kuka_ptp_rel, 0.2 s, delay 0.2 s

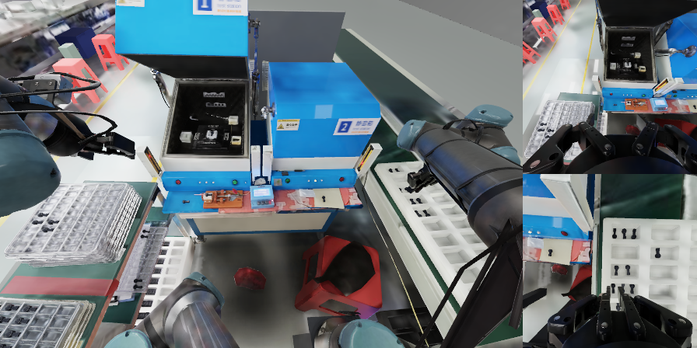R joints -115 -100 -101 -69 90 -208, 433 -598 177, 0 0 -100, 6 -100 0, 19. L joints -44 -53 -110 -85 70 -139, 374 316 423, 49 2 -87, 2 -100 -1, 88. Camera 33 -10 750, 65 -4 -76, -4 -100 2

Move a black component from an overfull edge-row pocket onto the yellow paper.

R: PTP_REL {A1 0.04, A2 -0.02, A3 0.07, A4 -0.05, A5 0.00, A6 0.04}
R: GRIP(18.3)
